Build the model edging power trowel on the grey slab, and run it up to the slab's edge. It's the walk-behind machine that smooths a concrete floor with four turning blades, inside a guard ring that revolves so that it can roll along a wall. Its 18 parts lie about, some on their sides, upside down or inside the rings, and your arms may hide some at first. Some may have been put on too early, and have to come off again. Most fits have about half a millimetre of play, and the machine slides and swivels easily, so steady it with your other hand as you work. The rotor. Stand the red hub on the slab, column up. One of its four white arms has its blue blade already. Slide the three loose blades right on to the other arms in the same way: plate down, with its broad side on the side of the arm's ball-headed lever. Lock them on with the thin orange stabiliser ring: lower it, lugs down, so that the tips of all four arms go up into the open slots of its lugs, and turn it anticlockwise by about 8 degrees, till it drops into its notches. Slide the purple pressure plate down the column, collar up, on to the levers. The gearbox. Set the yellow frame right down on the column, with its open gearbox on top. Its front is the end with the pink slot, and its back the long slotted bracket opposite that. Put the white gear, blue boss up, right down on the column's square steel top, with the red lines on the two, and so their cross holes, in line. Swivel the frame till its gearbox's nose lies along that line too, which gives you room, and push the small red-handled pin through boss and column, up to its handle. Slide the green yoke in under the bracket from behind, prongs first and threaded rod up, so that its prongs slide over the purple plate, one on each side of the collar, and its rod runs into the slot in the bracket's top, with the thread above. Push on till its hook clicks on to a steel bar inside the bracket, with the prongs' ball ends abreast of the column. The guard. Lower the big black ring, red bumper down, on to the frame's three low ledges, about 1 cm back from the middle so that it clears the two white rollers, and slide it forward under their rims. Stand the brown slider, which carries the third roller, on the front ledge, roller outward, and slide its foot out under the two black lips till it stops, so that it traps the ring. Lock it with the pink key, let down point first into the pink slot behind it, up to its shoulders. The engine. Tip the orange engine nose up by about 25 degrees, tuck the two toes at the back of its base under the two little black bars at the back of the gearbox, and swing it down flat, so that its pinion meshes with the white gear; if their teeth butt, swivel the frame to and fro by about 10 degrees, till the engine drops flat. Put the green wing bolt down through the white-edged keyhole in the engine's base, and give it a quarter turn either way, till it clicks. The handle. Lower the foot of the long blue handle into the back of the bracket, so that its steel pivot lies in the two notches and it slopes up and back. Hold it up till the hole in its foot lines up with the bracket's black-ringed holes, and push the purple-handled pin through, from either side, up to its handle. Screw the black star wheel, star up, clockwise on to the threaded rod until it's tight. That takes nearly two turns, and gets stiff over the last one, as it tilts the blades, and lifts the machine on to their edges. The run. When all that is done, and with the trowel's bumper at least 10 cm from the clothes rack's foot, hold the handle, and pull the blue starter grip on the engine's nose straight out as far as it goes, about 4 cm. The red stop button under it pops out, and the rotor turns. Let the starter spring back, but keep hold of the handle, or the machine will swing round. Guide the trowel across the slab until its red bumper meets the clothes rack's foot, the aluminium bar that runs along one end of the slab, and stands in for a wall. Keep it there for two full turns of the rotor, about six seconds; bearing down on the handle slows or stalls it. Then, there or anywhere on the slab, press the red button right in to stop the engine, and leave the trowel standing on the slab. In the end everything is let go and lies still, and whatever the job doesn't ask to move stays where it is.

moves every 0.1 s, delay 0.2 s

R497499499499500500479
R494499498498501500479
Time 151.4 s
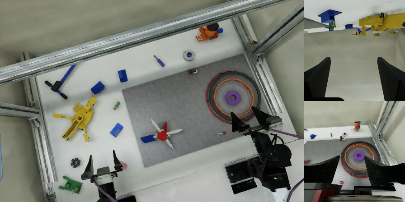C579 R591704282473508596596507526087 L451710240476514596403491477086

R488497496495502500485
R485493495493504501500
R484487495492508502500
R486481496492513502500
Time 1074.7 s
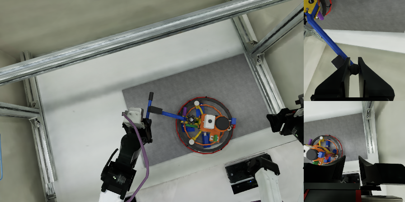C579 R612686276485565575599506515045 L498692272528551582406530513016

R503504499498503500500 L526495527504492500490
R502504499498502501500 L526493527504492500490
R502504499 L527493527504492500490
R501503499 L528492527505492500490
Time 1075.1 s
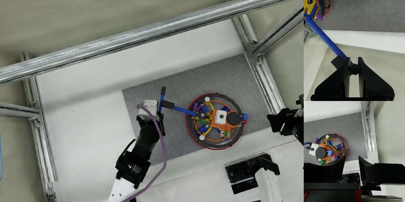C579 R612687276486565574599506513045 L509692278528552581406530513016

R501502499 L528492527505492500490
L528492527505492500490
L527492526504492500490
L524493525504492499490
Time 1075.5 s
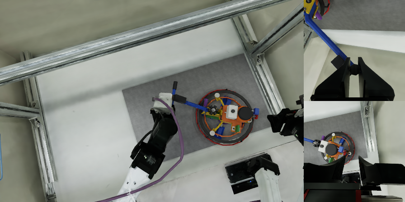C579 R613687275487566574599506512045 L520692283528551581405529514016

L517494520503492499490
L513495516503493499490
L510495514503493500490
L508494514503494501490
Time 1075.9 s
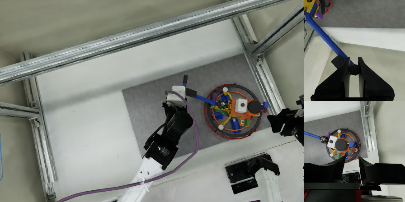C579 R613688275487566574599506512045 L529692289528551582406530513016

L505494514503493501490
L503495513503494501490
L500495510503494501490
L501496510503494501490
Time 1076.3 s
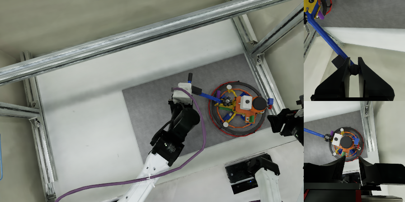C579 R613688275487566574599506511045 L534691291528551582406531513016

L502496510503494501490
L504497510503495501490
L503497508503495501490
L501497507503495501490
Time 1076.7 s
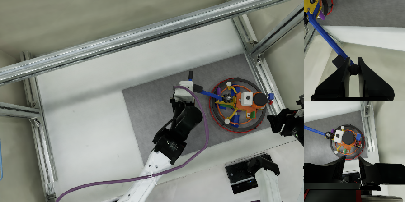C579 R612687275487566574599507512045 L535691292527550582406531512016

L498497506503495501490
L497496506503496502490
L495496507503495502490
L494496507503495502490
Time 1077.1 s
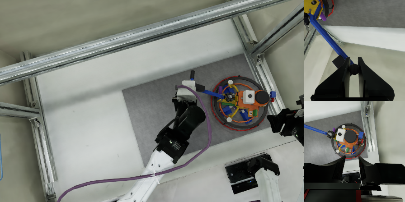C579 R612687275487566574599507512045 L537691293527550582406531512016

L495496507503496502490
L495497506503496502490
L496497505503497501490
L498498503
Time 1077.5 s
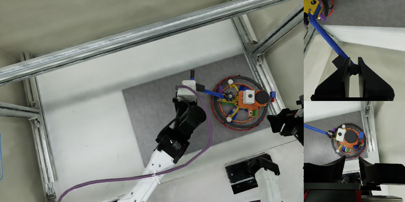C579 R612687275487566574599507512045 L537691293525550583405530511016

L499498502
L500498501
L501498500
hold
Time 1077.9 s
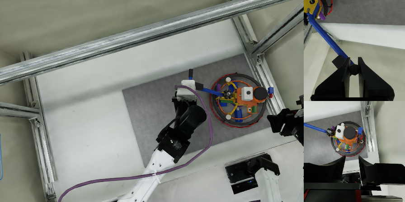C579 R612687275487566574599507512045 L536691294522549584405529508016

hold
hold
hold
hold
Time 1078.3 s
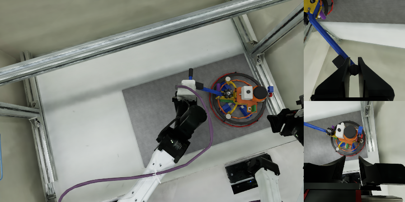C579 R612687275487566574599507512045 L536690295522548585405529508016

hold
hold
hold
hold
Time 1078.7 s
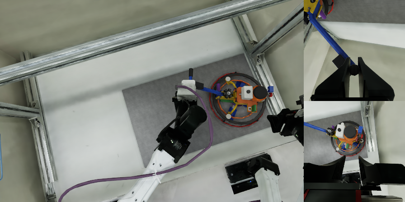C579 R612687275487566574599507512045 L536690295522548585405529508016

hold
hold
hold
hold
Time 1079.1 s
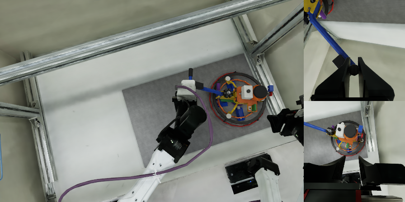C579 R612687275487566574599507512045 L536690295522548585405530508016

hold
hold
hold
hold
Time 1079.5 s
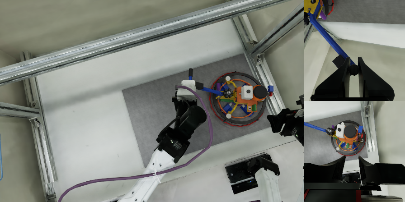C579 R612687275487566574599507512045 L536691294523548585405530509016

hold
hold
hold
hold
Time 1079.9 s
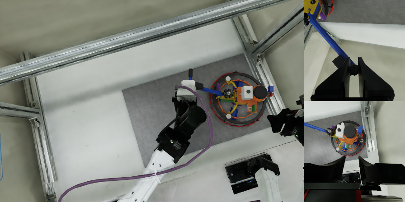C579 R612687275487566574599507512045 L536691294523548585405529509016

hold
hold
hold
hold
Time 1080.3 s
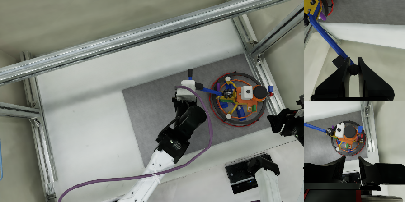C579 R612687275487566574599507512045 L536691294523549584405529509016

L500499501
hold
L500499502
hold
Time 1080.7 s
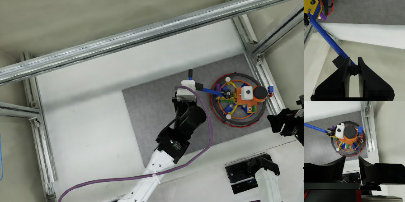C579 R612687275487566574599507512045 L536691294523549584405529509016

hold
hold
hold
hold
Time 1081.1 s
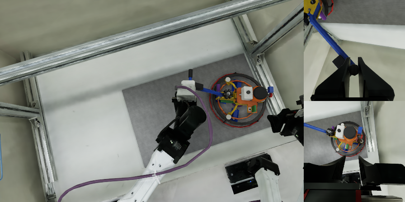C579 R612687275487566574599507512045 L536691294523549584405529509016

hold
hold
hold
hold
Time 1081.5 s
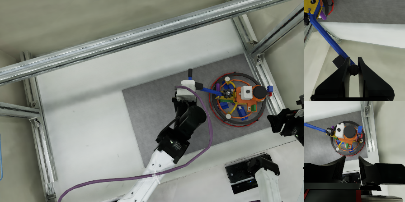C579 R612687275487566574599507512045 L536690294522548585405529509016

hold
hold
hold
hold
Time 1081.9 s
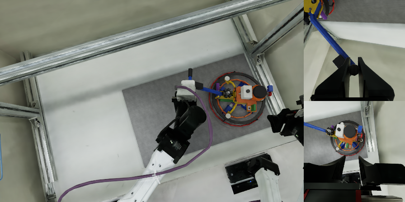C579 R612687275487566574599507512045 L536690294522548585405529509016

hold
hold
hold
hold
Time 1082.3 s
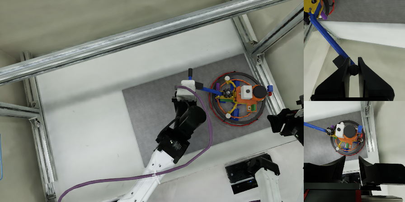C579 R612687275487566574599507512045 L536690294522548585405529509016

hold
hold
hold
hold
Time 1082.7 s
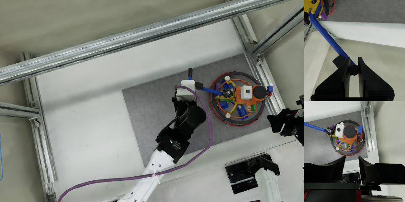C579 R612687275487566574599507512045 L536690294523548585405530509016

hold
hold
hold
hold
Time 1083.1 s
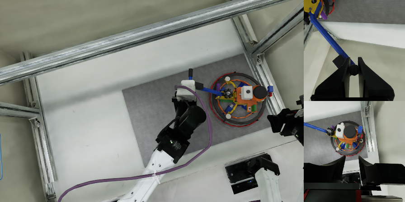C579 R612687275487566574599507512045 L536690294523548585405530509016

hold
hold
hold
hold
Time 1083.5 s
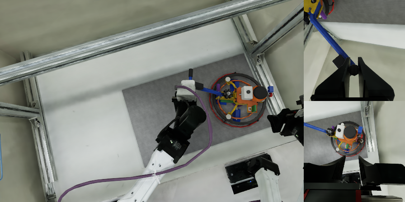C579 R612687275487566574599507512045 L536690294523548585405530509016

hold
hold
hold
hold
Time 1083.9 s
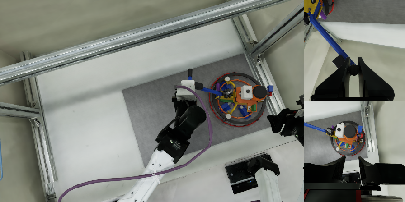C579 R612687275487566574599507512045 L536690294522548585405530508016

hold
hold
hold
L502500500
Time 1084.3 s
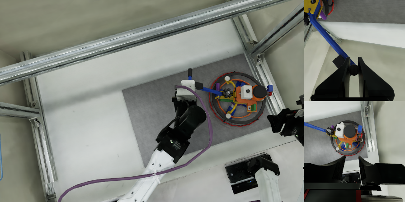C579 R612687275487566574599507512045 L536690294522548585405529509016

L504500500
L507499501
L509499502
L512499502
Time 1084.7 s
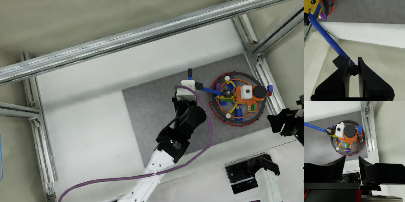C579 R612687275487566574599507512045 L536690294522548585405529508016

L513500502
L513501501
L511501501
L508501500
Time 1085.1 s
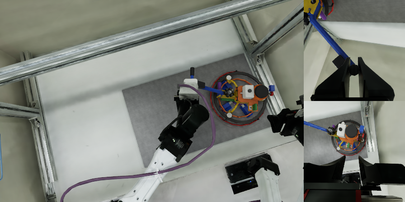C579 R612687275487566574599507512045 L538690295522548585405529509016

L506501500
L505501499
L505502499
L505501499
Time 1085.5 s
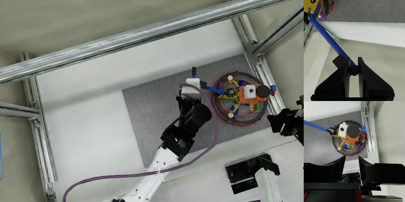C579 R612687275487566574599507512045 L539690296522548585405529509016

L505501499
L504502499
L504502499
L504502499
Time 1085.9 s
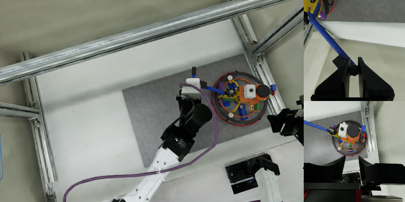C579 R612687275487566574599507512045 L539690296522548585405529508016

L504502499
L504502499
L504501499
L504502499
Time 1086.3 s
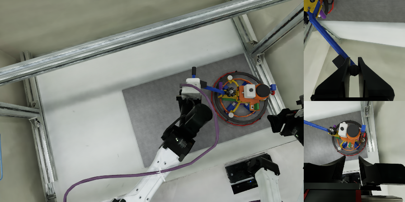C579 R612687275487566574599507512045 L539690296521548585404528508016

L503502498
L503502498
L503502498
L503503498
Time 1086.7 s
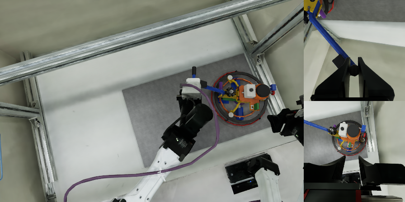C579 R612687275487566574599507512045 L539689296521547586404529507016

L503502498
L503502498
L503502498
L503502497
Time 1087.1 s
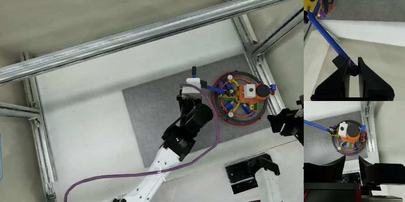C579 R612687275487566574599507512045 L539689296520547586404528507016

L503503497
L502502498
L502502498
L502503497
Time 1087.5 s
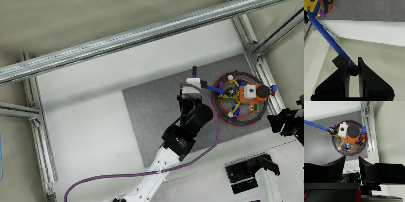C579 R612687275487566574599507512045 L539689296521547586404529507016

L502503498
L502502498
L502502498
L501502498
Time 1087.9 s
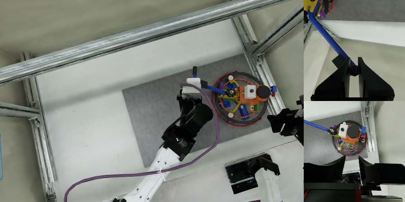C579 R612687275487566574599507512045 L540689296521547586405529508016

L501502498
L500502498
L500502499
hold
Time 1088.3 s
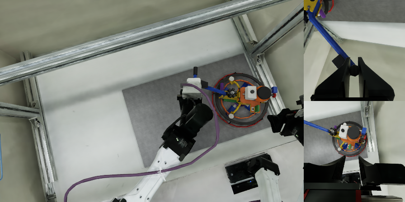C579 R612687275487566574599507512045 L540690296522548585405529509016

L499502499
L499502499
L499502499
L499502499
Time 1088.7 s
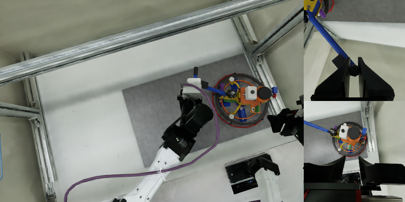C579 R612687275487566574599507512045 L540690296523548585405529509016

L499502499
L499502499
L499502499
L499502499
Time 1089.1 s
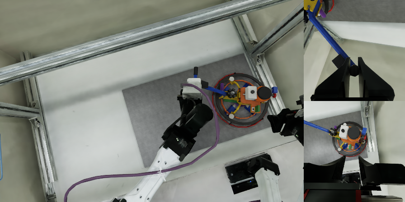C579 R612687275487566574599507512045 L540690296523548585405529509016

L499502499
L499502499
L498502499
L499502499
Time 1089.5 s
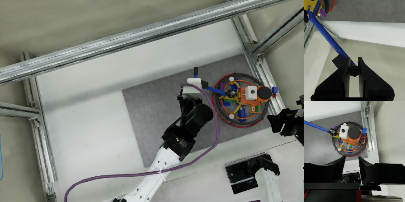C579 R612687275487566574599507512045 L540689296523547585405530509016

L499502499
L498503499
L499502499
L499502499
